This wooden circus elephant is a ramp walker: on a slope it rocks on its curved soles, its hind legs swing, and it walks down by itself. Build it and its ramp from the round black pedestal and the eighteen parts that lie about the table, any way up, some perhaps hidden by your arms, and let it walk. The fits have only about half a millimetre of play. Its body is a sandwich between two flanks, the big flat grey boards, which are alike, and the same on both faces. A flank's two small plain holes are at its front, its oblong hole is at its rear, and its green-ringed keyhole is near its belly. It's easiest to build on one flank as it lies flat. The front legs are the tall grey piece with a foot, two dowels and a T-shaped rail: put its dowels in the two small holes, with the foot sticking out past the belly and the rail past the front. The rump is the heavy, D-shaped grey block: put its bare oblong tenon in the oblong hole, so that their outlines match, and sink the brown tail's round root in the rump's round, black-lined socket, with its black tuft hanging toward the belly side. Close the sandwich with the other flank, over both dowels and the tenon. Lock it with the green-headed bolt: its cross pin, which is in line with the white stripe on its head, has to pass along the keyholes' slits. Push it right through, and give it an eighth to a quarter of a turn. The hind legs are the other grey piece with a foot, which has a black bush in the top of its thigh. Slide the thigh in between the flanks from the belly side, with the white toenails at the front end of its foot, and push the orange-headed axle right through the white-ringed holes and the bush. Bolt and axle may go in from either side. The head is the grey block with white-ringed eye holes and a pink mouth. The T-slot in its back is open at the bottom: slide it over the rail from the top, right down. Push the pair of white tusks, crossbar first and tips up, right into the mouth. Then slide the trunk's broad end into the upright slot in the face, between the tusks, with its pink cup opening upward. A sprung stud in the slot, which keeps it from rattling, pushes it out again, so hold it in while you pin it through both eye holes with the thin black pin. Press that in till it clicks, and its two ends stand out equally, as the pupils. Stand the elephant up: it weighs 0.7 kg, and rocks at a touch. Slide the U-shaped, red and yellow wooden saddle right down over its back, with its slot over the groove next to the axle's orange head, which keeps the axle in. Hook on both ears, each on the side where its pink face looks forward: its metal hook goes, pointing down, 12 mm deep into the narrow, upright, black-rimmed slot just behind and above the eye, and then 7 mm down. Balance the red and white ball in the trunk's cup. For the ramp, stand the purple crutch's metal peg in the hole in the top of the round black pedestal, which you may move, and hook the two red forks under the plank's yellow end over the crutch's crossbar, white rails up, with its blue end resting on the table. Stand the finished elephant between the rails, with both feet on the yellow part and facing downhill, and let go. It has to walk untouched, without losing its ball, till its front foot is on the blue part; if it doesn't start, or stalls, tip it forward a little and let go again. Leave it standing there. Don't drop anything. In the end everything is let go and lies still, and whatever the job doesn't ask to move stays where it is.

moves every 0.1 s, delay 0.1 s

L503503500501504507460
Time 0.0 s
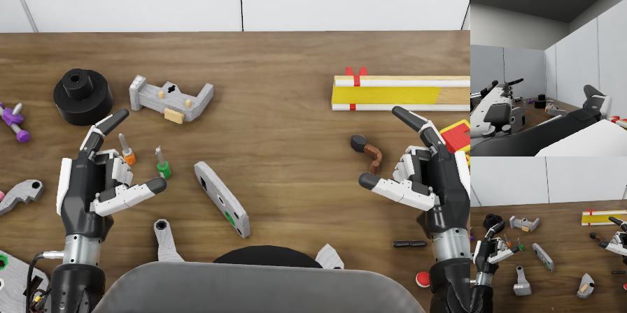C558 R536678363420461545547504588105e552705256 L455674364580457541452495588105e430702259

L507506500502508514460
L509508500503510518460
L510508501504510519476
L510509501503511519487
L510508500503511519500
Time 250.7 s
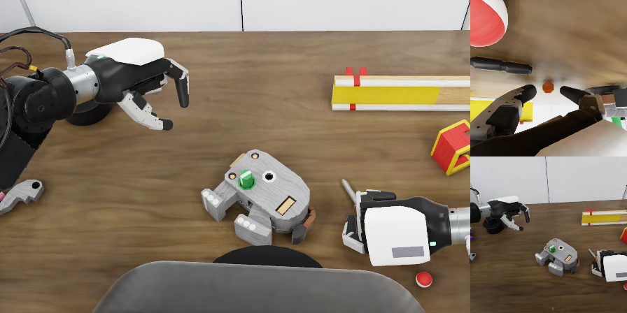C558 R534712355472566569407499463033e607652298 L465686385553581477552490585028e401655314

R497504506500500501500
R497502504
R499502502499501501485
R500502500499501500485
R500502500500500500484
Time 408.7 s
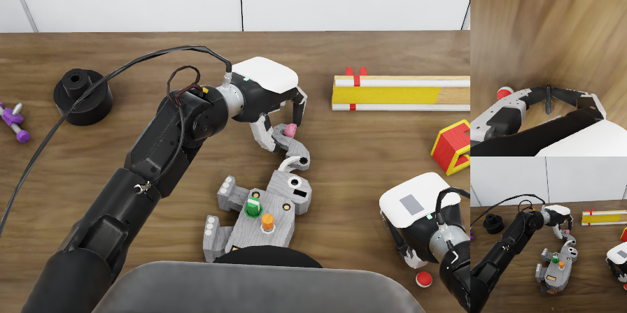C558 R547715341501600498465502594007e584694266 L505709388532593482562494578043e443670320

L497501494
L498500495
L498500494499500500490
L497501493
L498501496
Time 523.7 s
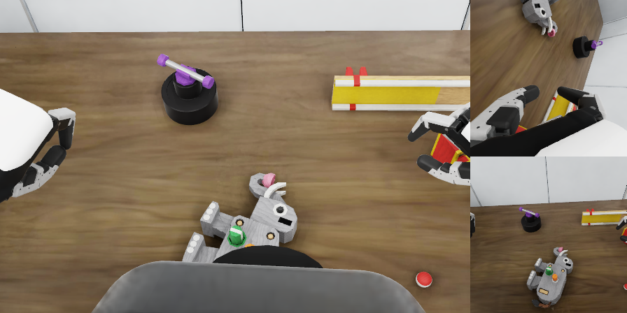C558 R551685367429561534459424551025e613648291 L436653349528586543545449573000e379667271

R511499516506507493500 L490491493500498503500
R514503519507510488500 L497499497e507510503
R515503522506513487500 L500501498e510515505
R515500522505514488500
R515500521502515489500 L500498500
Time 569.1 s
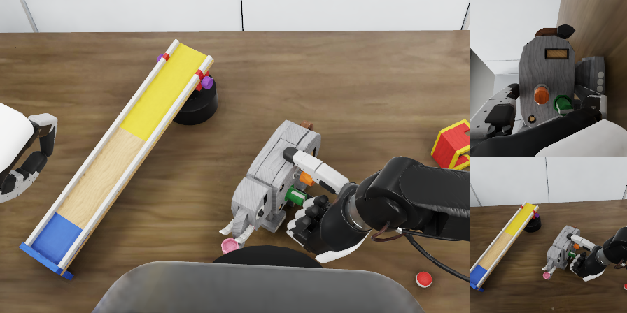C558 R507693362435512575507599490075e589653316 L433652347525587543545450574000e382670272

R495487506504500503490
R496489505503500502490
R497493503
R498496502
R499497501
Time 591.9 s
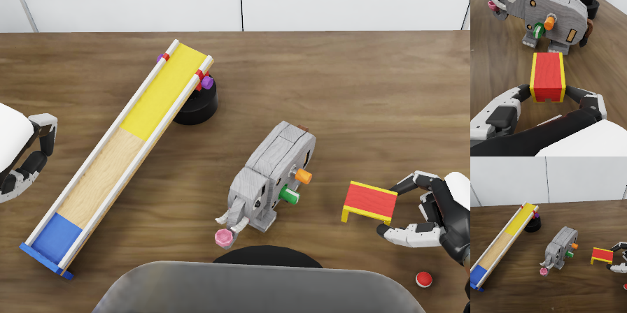C558 R540702349420552530534499594045e540704259 L433652347525587543545450574000e382670272

R500509498499501501490
R500509498499502501490
R500508498
R500505499
R500502499
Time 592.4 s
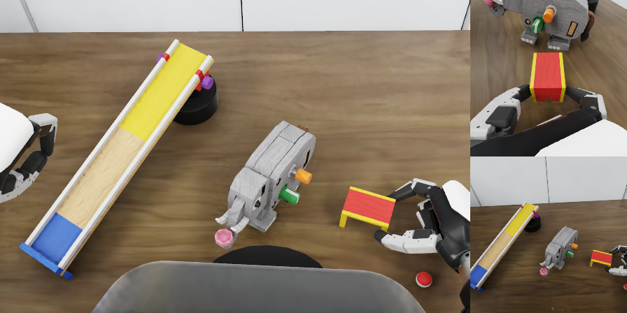C558 R540705348420551531536500593045e538704257 L433652347525587543545450574000e382670272

hold
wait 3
R501504500
R501507500501500500490
R500507500
R500508499501500500490
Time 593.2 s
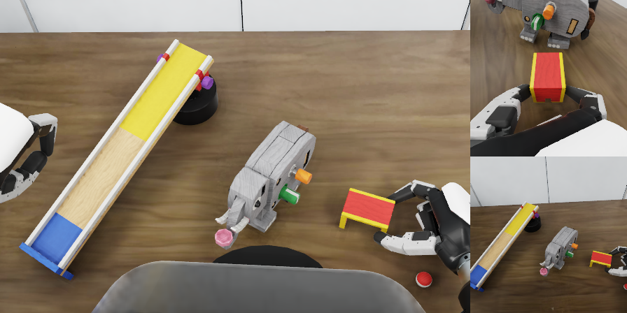C558 R540707348420551531536499593045e537704256 L433652347525587543545450574000e382670272

R499507499
R499506499
R500504499
R500502500
hold
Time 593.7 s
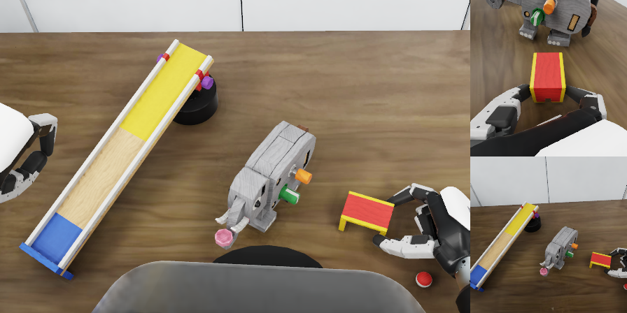C558 R540708348420551532536498593045e537705255 L433652347525587543545450574000e382670272

R500502499
R500502499
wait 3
R500501500500500500528
R500501500500500500528
R500501500500500500515
R500499500501500500506
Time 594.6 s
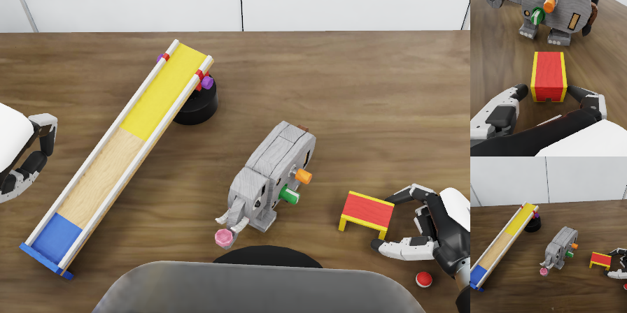C558 R539709348420551532536498593058e537705255 L433652347525587543545450574000e382670272

hold
hold
hold
R511492496
R523485492
R521488494
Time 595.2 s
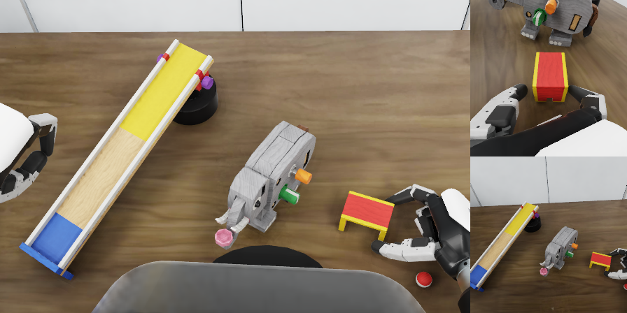C558 R542707347419550531535499594058e538705254 L433652347525587543545450574000e382670272

R512493499
R501497500
R498497500
R498497501
R498497501
R498498501
R499498501
hold
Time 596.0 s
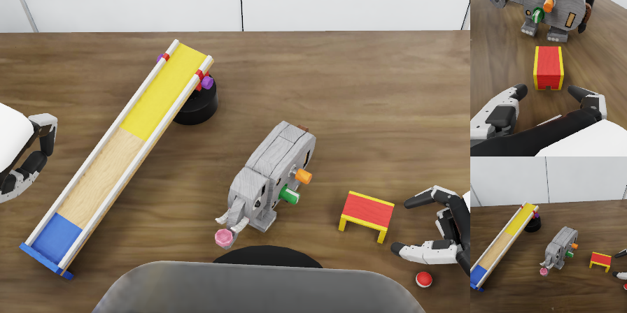C558 R546706346420551533537498593058e542705254 L433652347525587543545450574000e382670272

hold
hold
hold
R497494501502494495528
R495488501504487490528
R495486503506484487516
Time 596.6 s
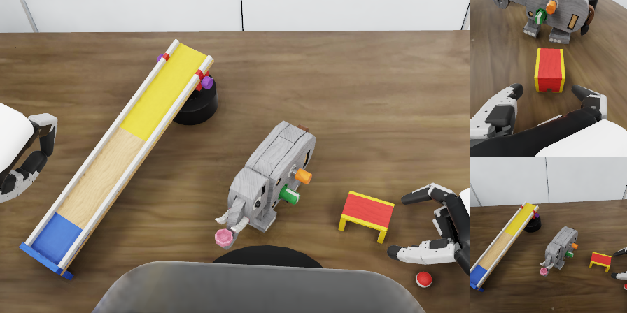C558 R544704346420554527529495596082e545705256 L433652347525587543545450574000e382670272

R497488504506484487500
R496490503506483487500
R496492503506483487500
R497493504506484487500e544492511
R497494504505484487500e546489511
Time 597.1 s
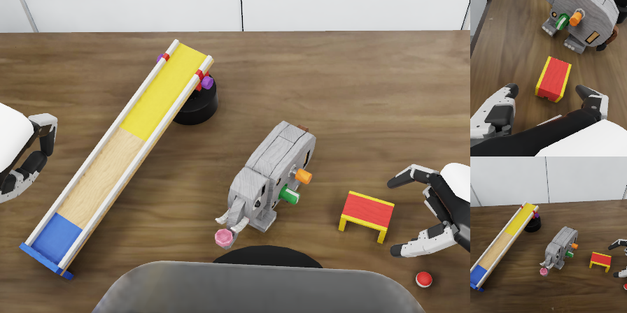C558 R541699347427568512499482598083e559703261 L433652347525587543545450574000e382670272

R498495503505484486500
R497495503506484486500
R496494504506484487500
R495495504506483487500e538481518
R496495504506483487500e541478519
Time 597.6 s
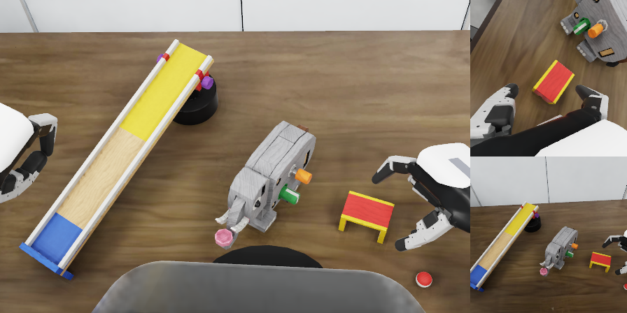C558 R539696348441581500468477592083e575697268 L433652347525587543545450574000e382670272

R498497503506484486500
R497497504506484486500
R495496504506484487500e530474524
R495496504506483487500e532470524
R498498504506483486500
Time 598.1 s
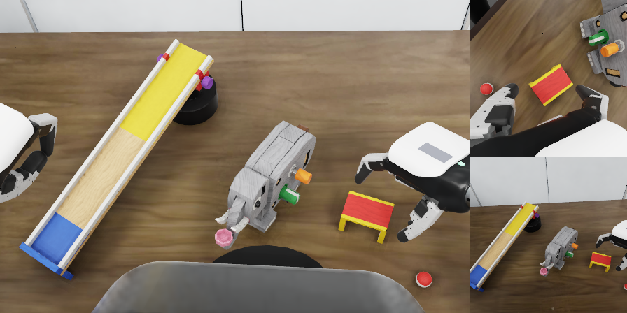C558 R537694349459591494443479579083e588689276 L433652347525587543545450574000e382670272

R497498505506484487500
R495497505506484488500e518471526
R494498504505483488500e519467526
R497499504506483486500
R497500505506484486500
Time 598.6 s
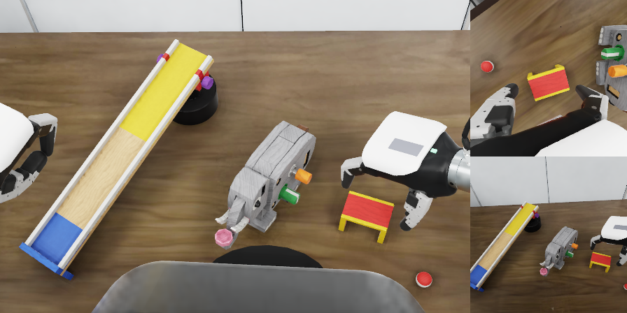C558 R535694351483598494418489556083e598674288 L433652347525587543545450574000e382670272

R495500505506484487500e515459527
R497504504505488491500e517461520
R502506504503493493500
R503509503502497495500
R501509501501497497500
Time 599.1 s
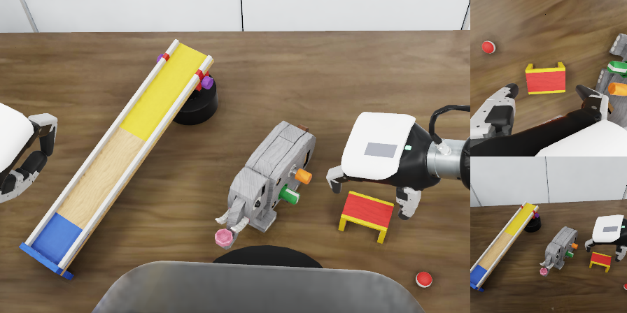C558 R533695352497600498409498541083e602663296 L433652347525587543545450574000e382670272

R499508500501496498500e506485505
R501508501501497497500e506484506
R502506502501498497500
R502503502
R501501502
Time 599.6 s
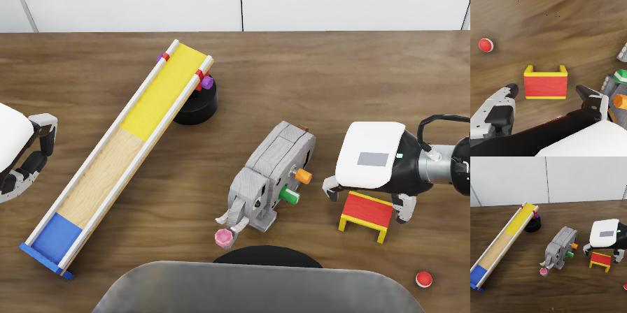C558 R533699352500600499407501537083e604659298 L433652347525587543545450574000e382670272

R501500502
R501500502e502495501
hold
hold
hold
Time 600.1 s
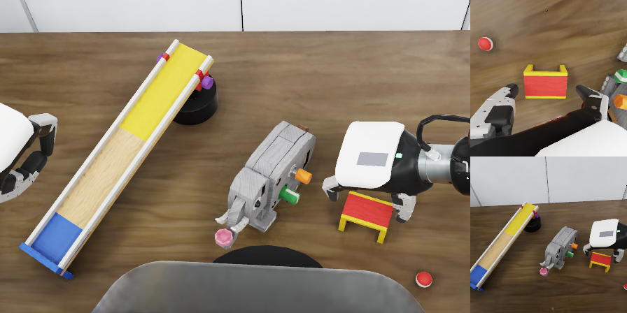C558 R533699352501600499407501536083e604658298 L433652347525587543545450574000e382670272

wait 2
R501505500
R501509500
R501511499
R500512497e505489502
R499509496e506484504
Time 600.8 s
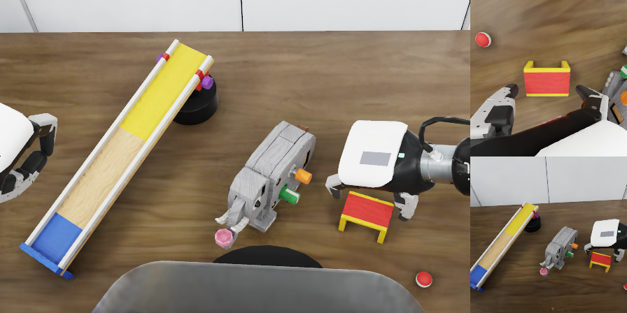C558 R533702353500600500407500537083e604657298 L433652347525587543545450574000e382670272

R501508497
R501507499
R500508499e502490504
R500506499e503486505
R502503499500500499485
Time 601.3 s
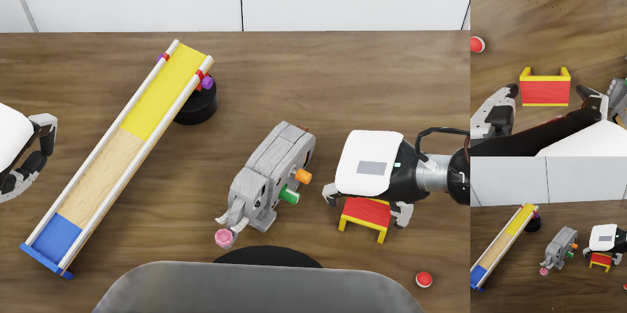C558 R533705352500600499407500536083e605654299 L433652347525587543545450574000e382670272

R501500500500500500485
R500500499500500500494
hold
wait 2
R500500500500500500491
R500500500500500500491
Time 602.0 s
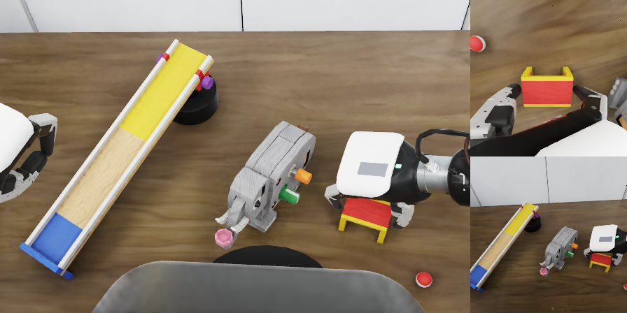C558 R534706352501600500407501537070e606652300 L433652347525587543545450574000e382670272

hold
hold
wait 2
R500500500500500500486
R500500500500500500486
R500500500500500500489
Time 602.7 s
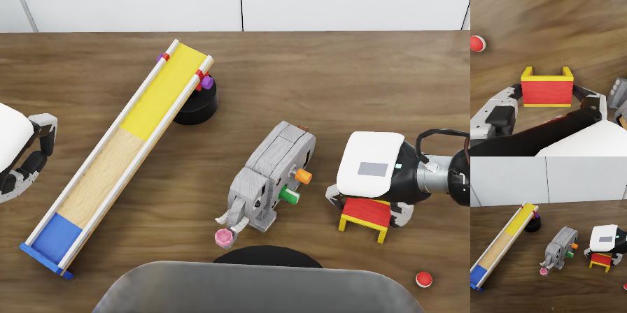C558 R534706352501600500407501537066e606651300 L433652347525587543545450574000e382670272

R500500500500500500489
R500500500500500500489
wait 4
R499486500
R499471500
R491455506499501501490
R484445514499503502490e495464521
R475442521499504502490e487463528
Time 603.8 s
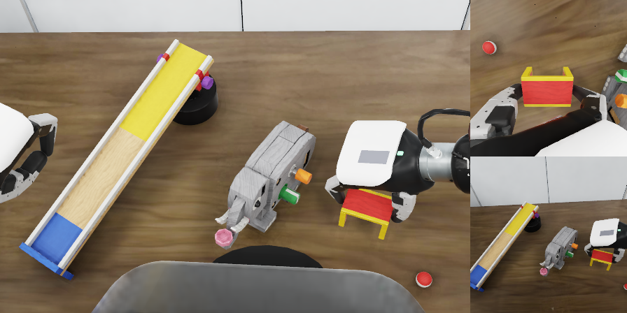C558 R531693353499600494408501540066e605645304 L433652347525587543545450574000e382670272

R470445522498504502490
R465452524496505502490
R461456526495505503490
R461467526495506504490
R465478523496505504490
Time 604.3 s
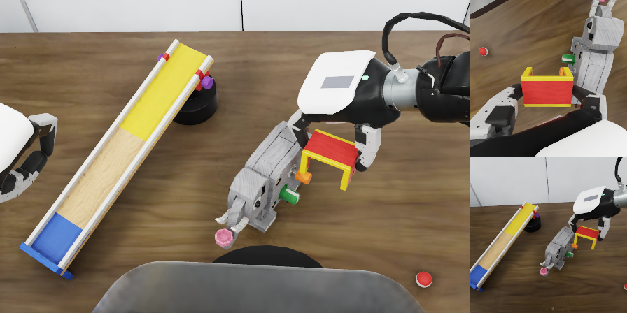C558 R516672363493599486412501548066e596634317 L433652347525587543545450574000e382670272

R472488518496504503490
R478492514497503502490
R487494508498502501490
R490501505499501501490
R491507504499501501490
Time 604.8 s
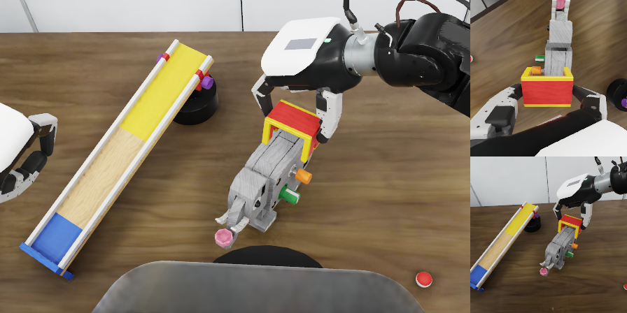C558 R507670368489598481415501552066e586632324 L433652347525587543545450574000e382670272

R492509503498502501490
R493508502
R494508503
R494508503499501501490
R495507502
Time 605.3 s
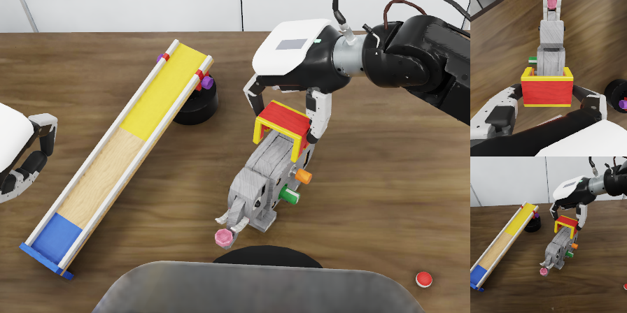C558 R504672370488597480416500554066e584634325 L433652347525587543545450574000e382670272

R497507501
R498507500
R499505499
R499503499
R499502500
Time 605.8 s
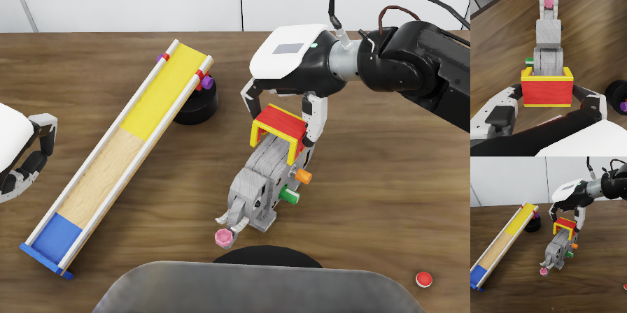C558 R504674370487597479416501554066e583635325 L433652347525587543545450574000e382670272

hold
hold
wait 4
R500502500502501498490
R500504499505502496490
R499503497503501497490
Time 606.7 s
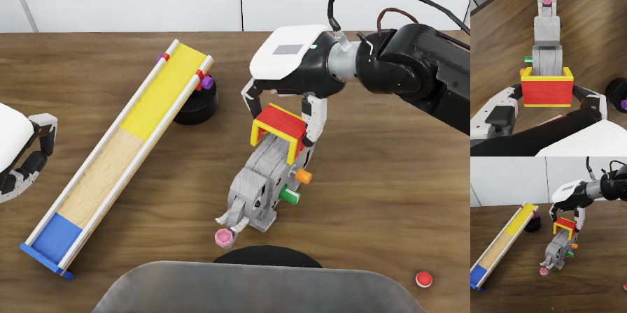C558 R504675371489598482417501556066e583636325 L433652347525587543545450574000e382670272

R498501496
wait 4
R502500500
R503500501
R501502501
R498502501
R500503499
R502503498
R501504500
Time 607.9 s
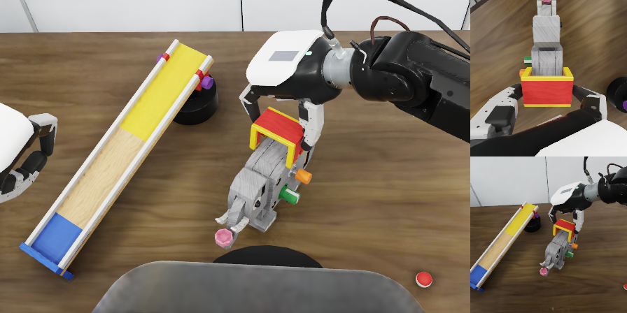C558 R503677370490598483417501556066e582636325 L433652347525587543545450574000e382670272

R498504502
R500504500
R503504498
R501505499
R498506501
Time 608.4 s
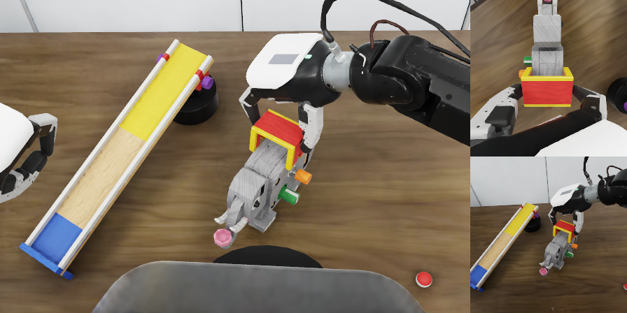C558 R503678370490598483417501556066e582637325 L433652347525587543545450574000e382670272

R500505501
R501503499
R502501499
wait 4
R500504499
R499507498
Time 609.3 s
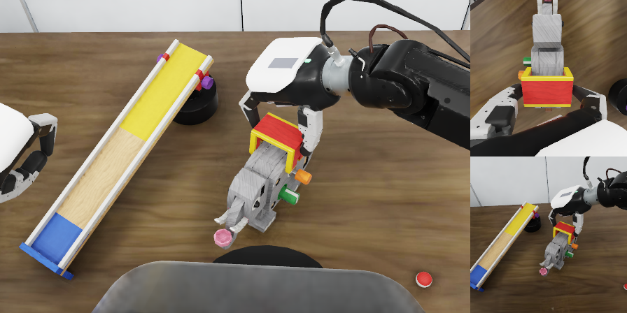C558 R503679370490598483417501556066e582638325 L433652347525587543545450574000e382670272

R498508497
R499507498
R499508498500500500490
R499509497
R498509496500500500490
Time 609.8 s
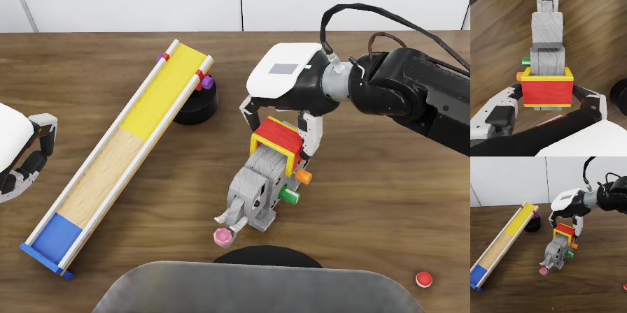C558 R503682369490598484417500556066e583640324 L433652347525587543545450574000e382670272

R498506497
R499503498
R500503500
R500503500
R500502499
R499502499
R500502499
R500502499
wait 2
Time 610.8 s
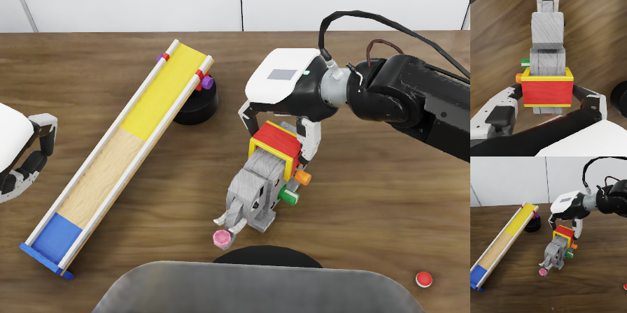C558 R503683369490598485417500556066e583641324 L433651347525587543545450574000e382670272

hold
R500498501
R500498501
R500498501
R500498501
R500498501
hold
R499502499501500499490
R499506499
R499507499
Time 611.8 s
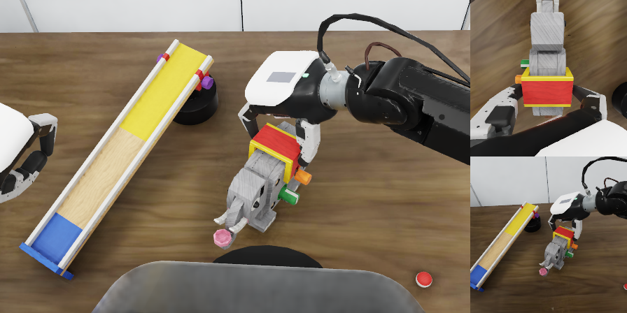C558 R503684369491598485417501556066e583641324 L433651347525587543545450574000e382670272

R499509497
R499510497500501499490
R499508497
R499505498
R500504498
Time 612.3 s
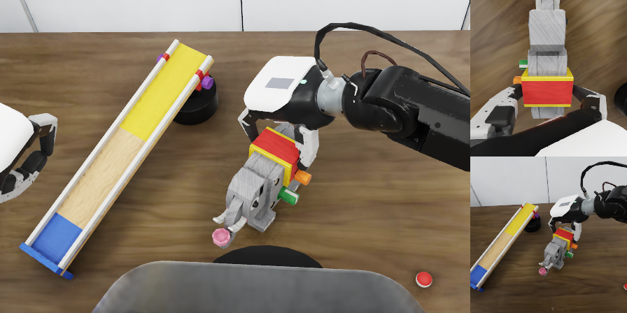C558 R502686368491599486418501557066e582642323 L433651347525587543545450574000e382670272

R500503499
R500503499
R500503498
R500503498
R500503499
R501502500
hold
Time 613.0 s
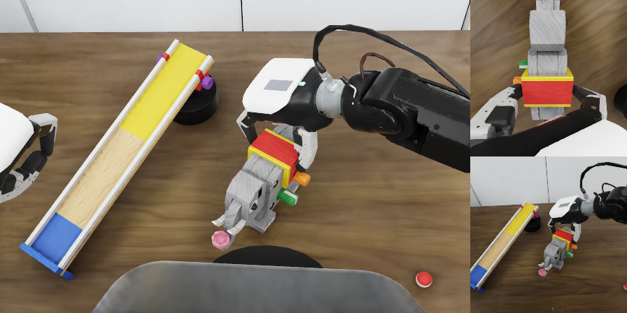C558 R502686368491599486417501556066e582643323 L433651347525587543545450574000e382670272

hold
R500501499500500500528
R500501499500500500528
R500501499500500500514
R500497501501500501505
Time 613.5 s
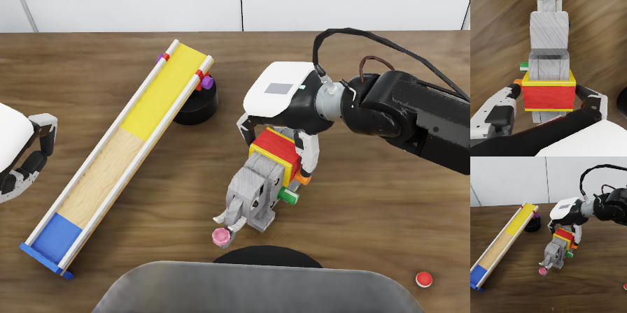C558 R502688367492599485417502556078e582643323 L433651347525587543545450574000e382670272

R499496502
R500497502
R500498501
R501484503
R502471505
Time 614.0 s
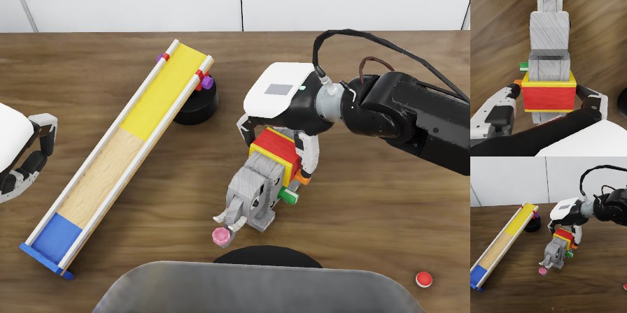C558 R502688367492599485418502557078e582643323 L433651347525587543545450574000e382670272

R502474505
R500485504
R500496500
hold
hold
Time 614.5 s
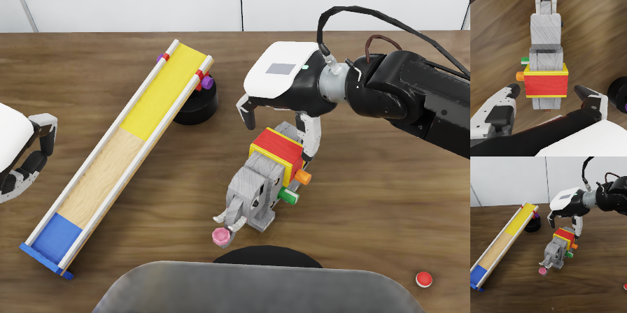C558 R502680369491599487418500557079e584639324 L433651347525587543545450574000e382670272

hold
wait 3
R514496496499506502496
R527491493499513505500
R528492494500513504500
R530495493500513505500
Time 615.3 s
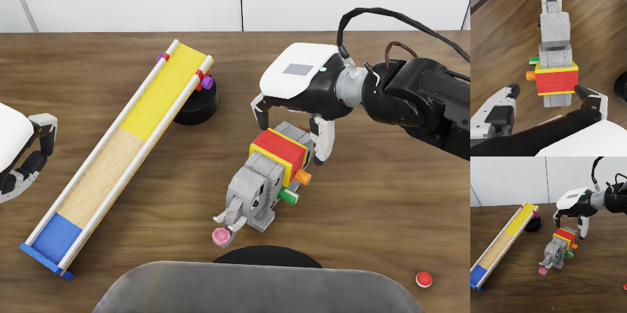C558 R508678367487598487424498564079e588639321 L433651347525587543545450574000e382670272

R532497490499515506500
R526500492499512505500e522518478
R528502493500512505500e521522475
R530502490499515507500
R527503492499513505500
